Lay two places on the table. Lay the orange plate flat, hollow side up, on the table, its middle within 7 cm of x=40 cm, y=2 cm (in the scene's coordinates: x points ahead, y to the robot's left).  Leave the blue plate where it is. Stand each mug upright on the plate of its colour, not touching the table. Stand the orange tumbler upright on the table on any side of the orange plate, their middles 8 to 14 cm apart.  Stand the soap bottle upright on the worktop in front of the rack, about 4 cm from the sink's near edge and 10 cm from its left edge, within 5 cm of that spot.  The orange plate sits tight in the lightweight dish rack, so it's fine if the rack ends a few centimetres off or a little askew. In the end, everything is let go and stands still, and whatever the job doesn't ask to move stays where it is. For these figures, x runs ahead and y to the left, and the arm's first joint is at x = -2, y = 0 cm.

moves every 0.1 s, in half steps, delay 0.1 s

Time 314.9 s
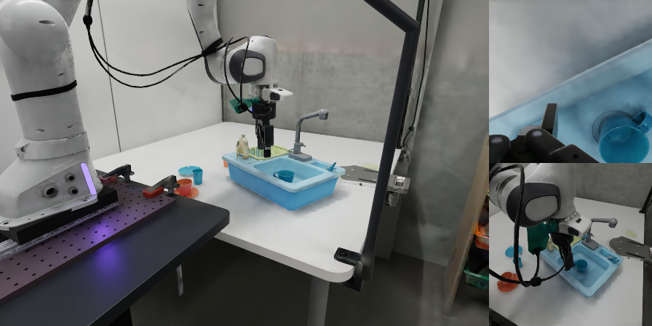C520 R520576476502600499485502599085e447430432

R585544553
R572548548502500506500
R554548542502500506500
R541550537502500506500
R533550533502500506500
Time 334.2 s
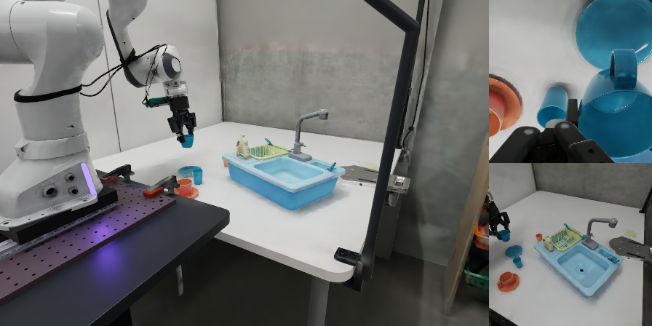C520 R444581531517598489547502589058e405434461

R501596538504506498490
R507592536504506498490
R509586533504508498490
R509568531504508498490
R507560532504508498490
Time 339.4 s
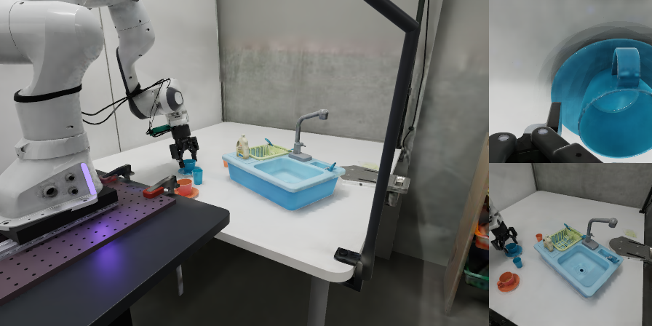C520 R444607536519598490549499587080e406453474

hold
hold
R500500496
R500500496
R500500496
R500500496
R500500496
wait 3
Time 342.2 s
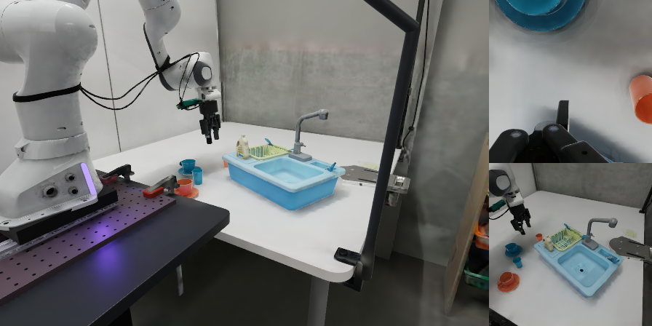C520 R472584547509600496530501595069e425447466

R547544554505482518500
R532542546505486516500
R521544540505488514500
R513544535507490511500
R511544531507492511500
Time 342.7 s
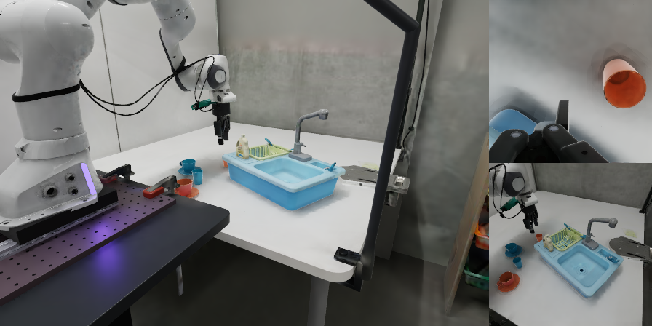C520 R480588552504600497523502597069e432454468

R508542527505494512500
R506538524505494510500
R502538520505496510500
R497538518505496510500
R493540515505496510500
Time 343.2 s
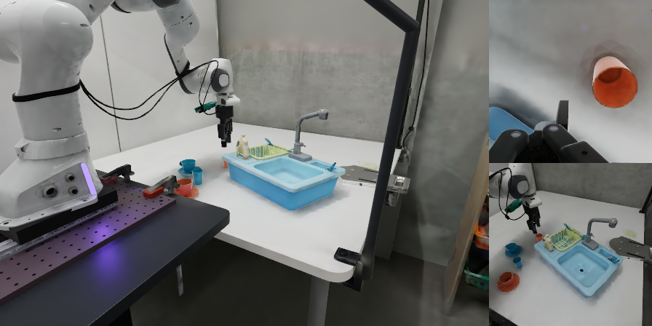C520 R482591554504600497522502598069e434458469

R493536515505496510500
R493534513505498510500
R495528512505498508500
R495526512505498508500
R495524512507498507500
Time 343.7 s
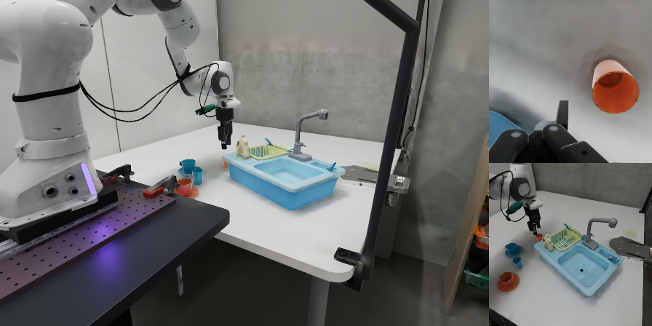C520 R482593554503600497521502598069e435460469

R495522512505498508500
R497520510505498508500
R499516508504498504500
R500510506
R500502504
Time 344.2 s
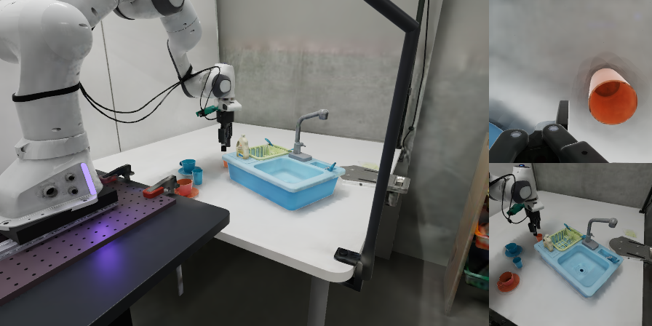C520 R481596555499600499520502598069e436462470

R500498504
R500496504
hold
hold
hold
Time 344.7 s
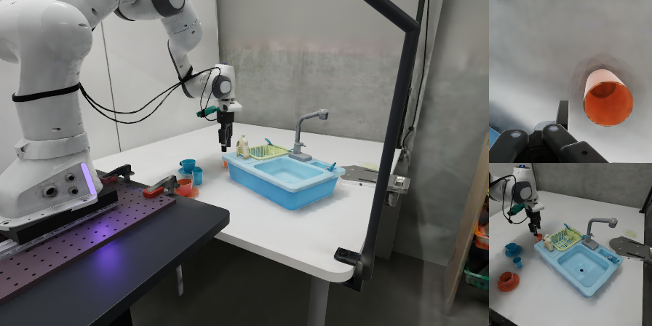C520 R482596556500600500520500598069e436463470

R498498496
R498498496
R498498496
R498498496
R498498496
R498498496
R498498496
R498498496
R498498496
R500496498
R500496498
R500496498
R500496498
hold
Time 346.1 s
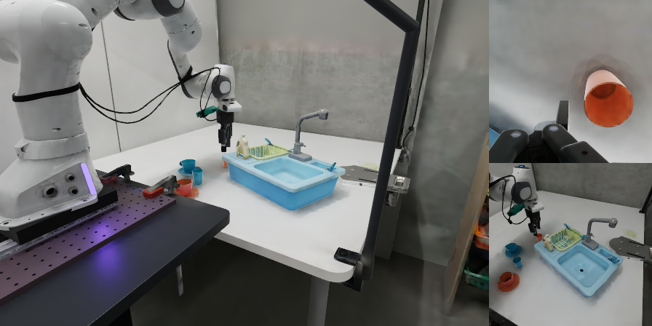C520 R481596555500600500520500598070e436462470

hold
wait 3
R504510498
R506520498
R508534499
R510544501
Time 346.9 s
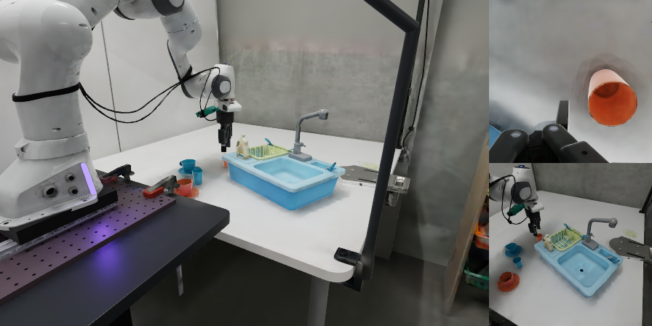C520 R481596554500600499520501598070e436462470

R510552505
R511552507
R511546511
R511540515
R511536517
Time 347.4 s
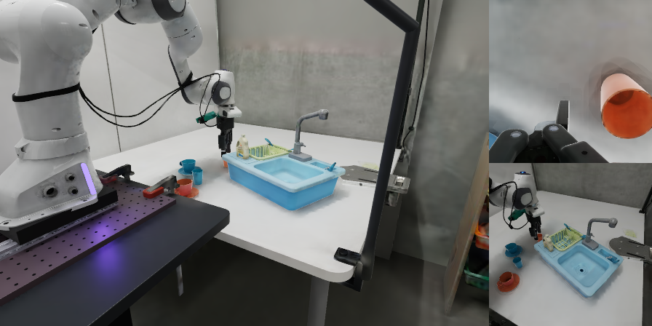C520 R481602552500600498520502598070e436465471

R512534519
R512530519
R512528519
R511528517
R511524517
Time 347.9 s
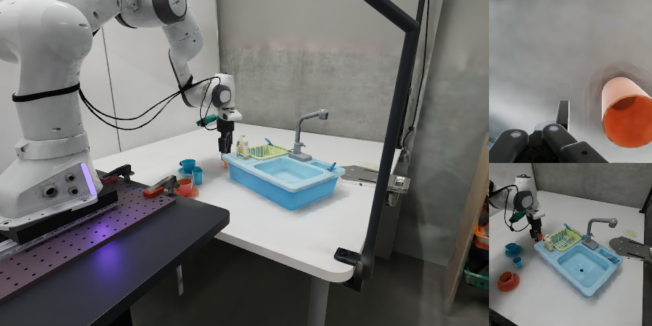C520 R482605553500600498520502598070e437467471

R509522517
R509518517
R509516517
R509516517
R509516515
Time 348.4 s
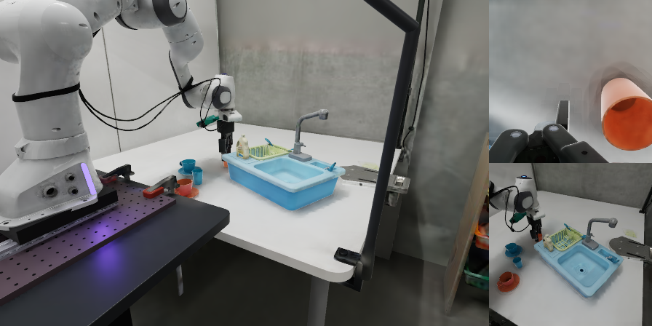C520 R482606553500600499520501598070e437469472

R509516513502500502460
R507512509502500502460
R504508506500500502460
R500502504500500502460
R496498502500498502460
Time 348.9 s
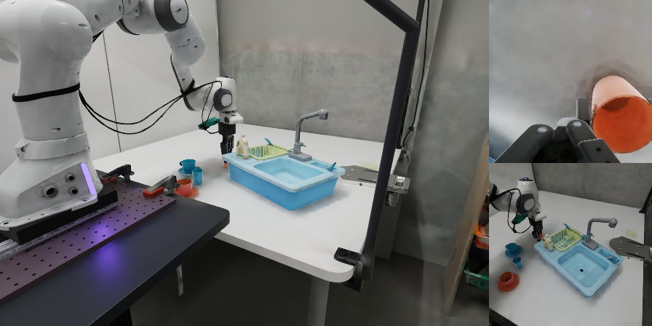C520 R484608555501600500521500598041e437471472

R494496498500498502460
R494498496498498502460
R496496494498500502460
R496496494
R496496494
R498496494
R498496494
R498496496
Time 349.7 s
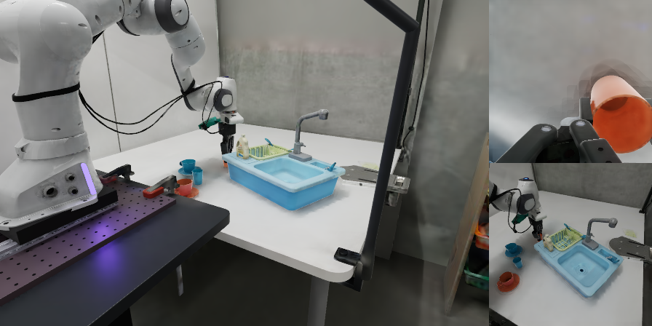C520 R483608555500600500520500598041e438472472

R498496496
R498496496
R498496498
hold
hold
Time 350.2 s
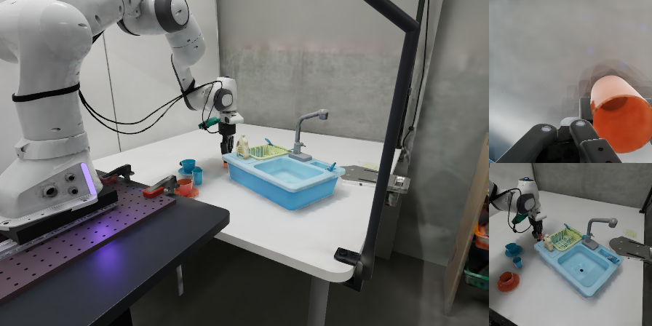C520 R483608555499600499520501598041e438472472

hold
hold
hold
hold
hold
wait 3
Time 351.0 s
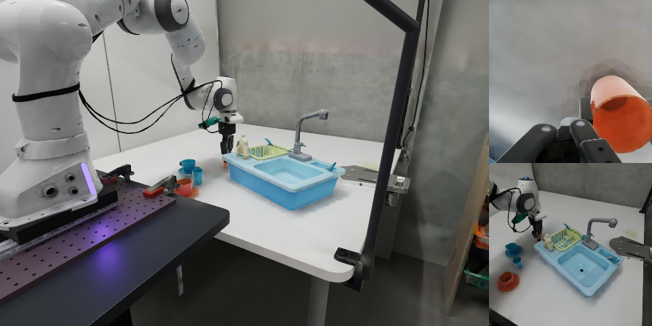C520 R483608555499600499520501598041e438471472

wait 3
R502494502
R502486502
R498466496
R493448489500498500490
R477430468500496500490
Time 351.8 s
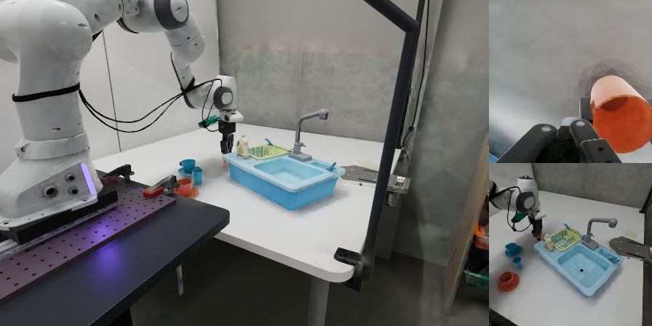C520 R483605555500600500520501598041e437467471

R462418451500492500490
R448424432500490500490
R442434422500490498490
R439446419502488498490
R441456414502488496490
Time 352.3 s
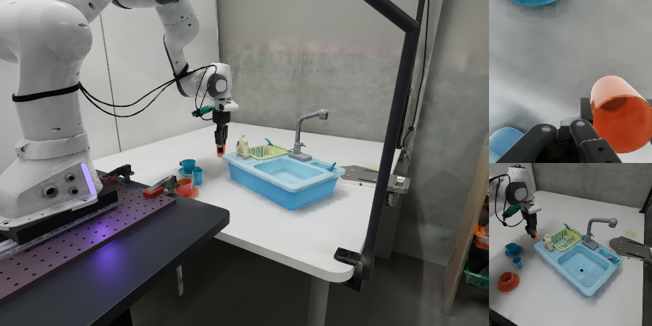C520 R475593545498600498516502599041e434453466

R445460414502488496490
R449460414504488496490
R467468440504490496490
R479472437504488496490
R491474433504488494490
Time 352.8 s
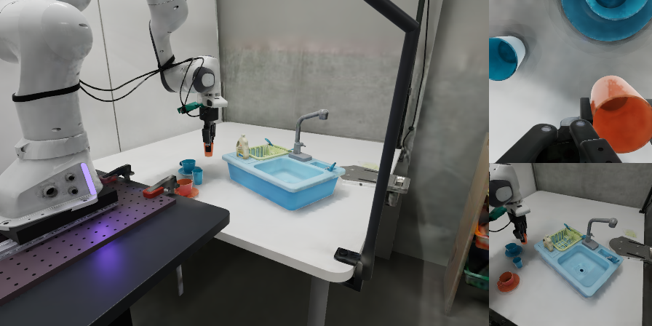C520 R465588531497600497510503599041e430439459

R496478430504488494490
R512482421505488494490
R527486416505486494490
R539488413505486494490
R547494414504486494490
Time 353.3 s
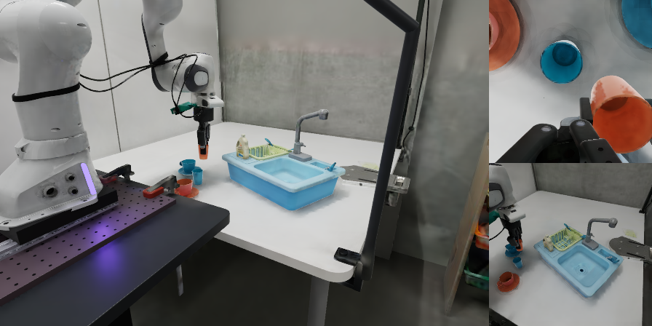C520 R464586514497600497504503600041e430433452

R550498418504486494490
R550502424505486494490
R549518434505486494490
R547534440506486496490
R539532463504488496490
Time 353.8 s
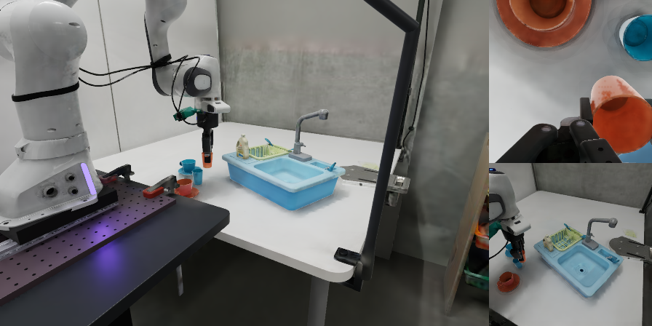C520 R469589497497600497498503600041e433430447

R533548485504492496490
R526560504505492494490
R525568514505494494490
R524556518505494494490
R526552520504496496490
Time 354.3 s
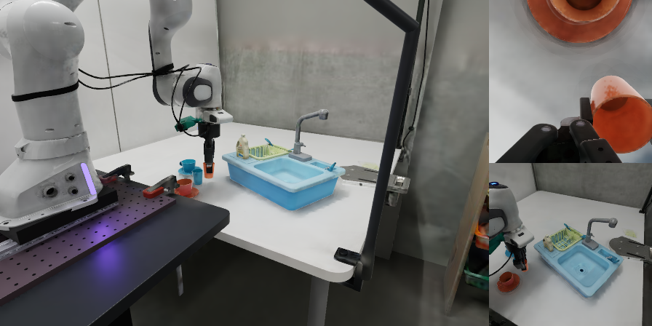C520 R470597491497600497496503600041e437433448

R530544526504496496490
R534542529504496496490
R534540529505496494490
R534538529505496494490
R532532527505496494490
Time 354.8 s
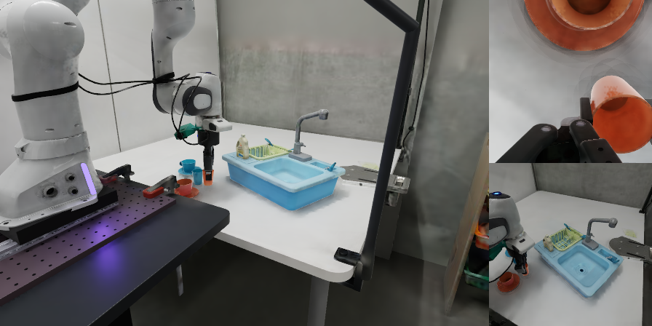C520 R470602491497600497496503600041e440437451

R532530527504496496490
R532530527504496496490
R532530527504496494490
R532528525504496494490
R532526525505496494490
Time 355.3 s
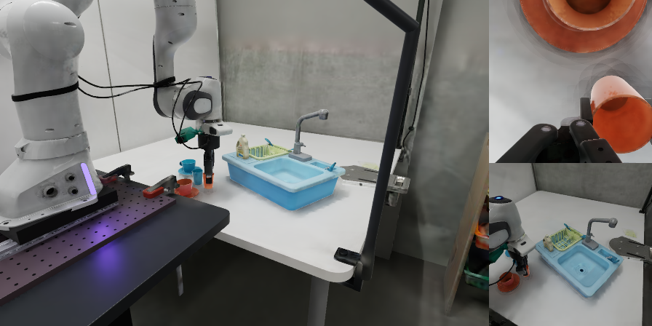C520 R470605491497600497496503600041e441440452

R532522525505496494490
R532518525504496494490
R532516525504496496490
R532514525504496496490
R528514522
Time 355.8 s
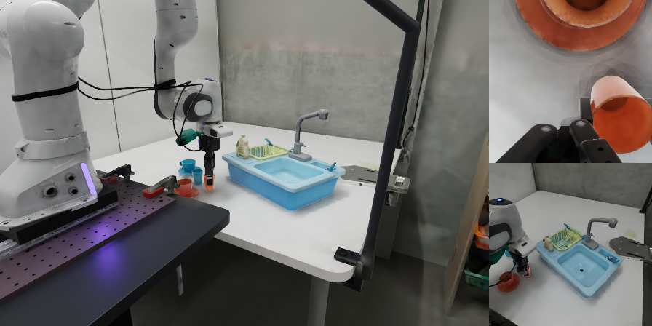C520 R471606492498600498494502600041e442442453

R519512513
R509508507
R500504502
hold
R496496500
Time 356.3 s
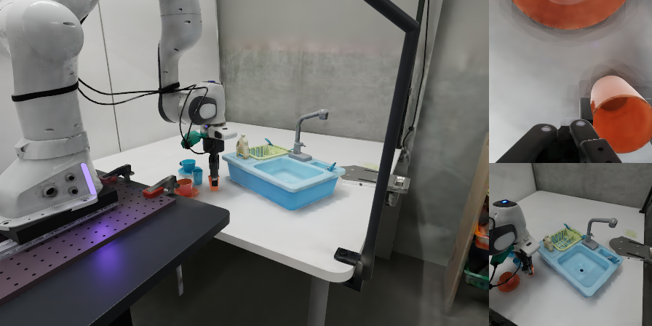C520 R474608494499600499493501600041e443444454

R496496500
R496496498500502500521
R496496498500502500521
R496496498500502500521
R496496498500502500513
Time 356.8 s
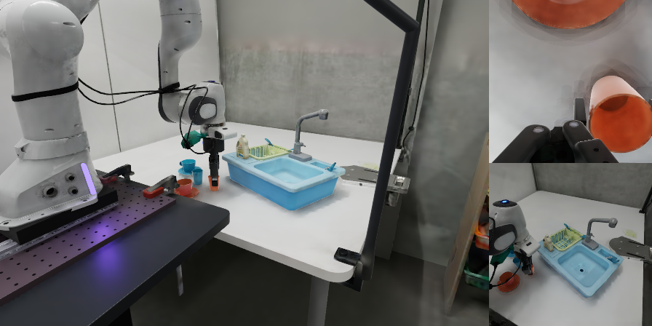C520 R474608494499600499493501600058e443444454

R496496498
R496496498
R496496498
R496496498
R496496498
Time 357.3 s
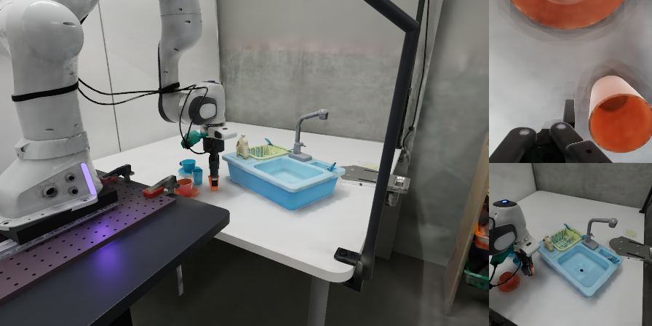C520 R474608494499600499494501600062e443443453

R496496498
R496496500
R496496500
R498486500
R498476500
R500446500500500500509
R498420498500500500509
R498386496498500500523
R493360493496500502516
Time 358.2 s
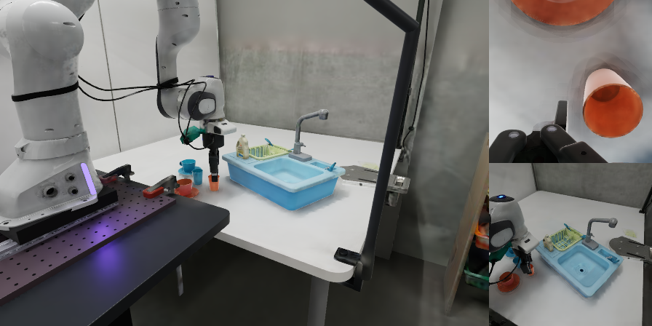C520 R475601495501600501494499600074e440438450

R491352489496500502513
R489354487
R489386485
R489416485
R489454487496500504500
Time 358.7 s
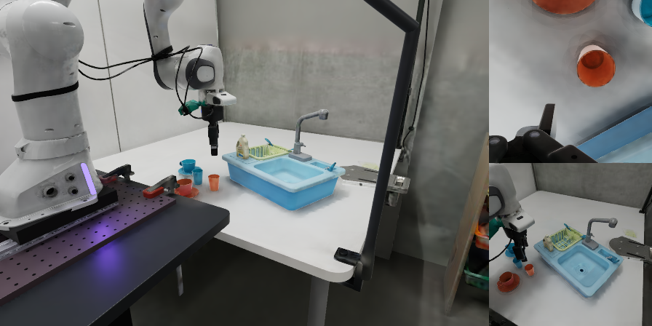C520 R475578495502600501494499600087e431424439

R491480491496500504500
R493494493496500504500
R496500496496500504500
R496500498
R498498498
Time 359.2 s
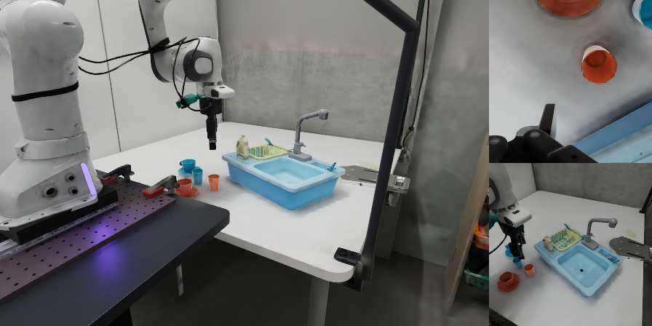C520 R474575494501600500494500600087e429421436

hold
R502496504
R502496506
R502496506
hold
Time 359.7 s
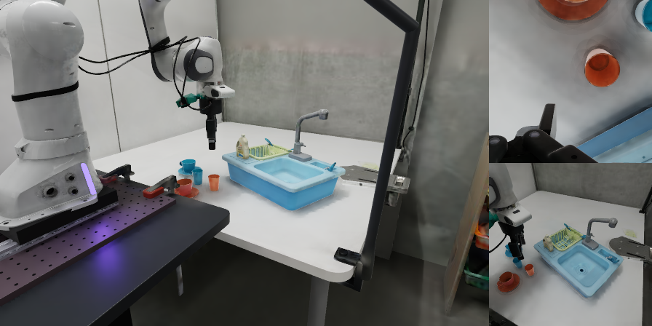C520 R474575494500600499494501600087e429421436

hold
hold
hold
hold
hold
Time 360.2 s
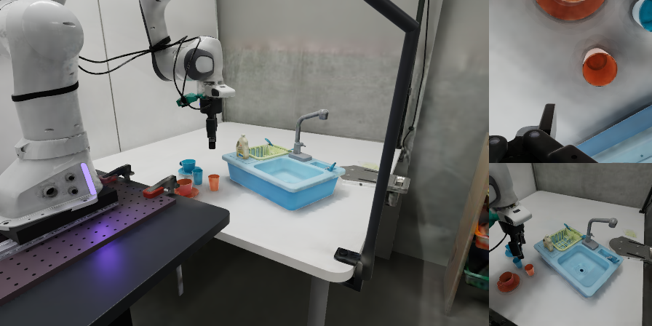C520 R474575494500600499495501600087e429421436

hold
hold
hold
hold
hold
hold
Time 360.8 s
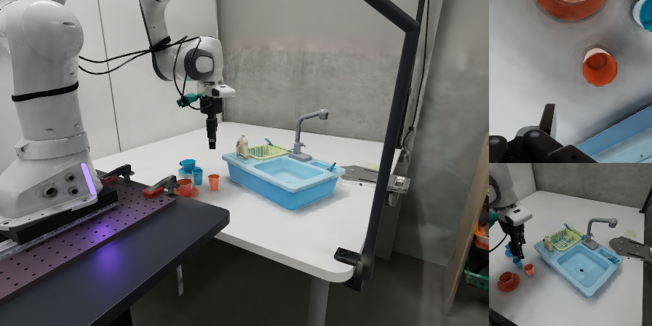C520 R474575494500600499494501600087e429421436

hold
hold
hold
hold
hold
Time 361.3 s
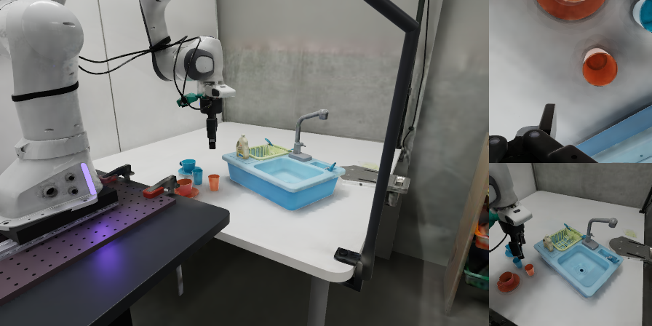C520 R474575494500600499494501600087e429421436

done
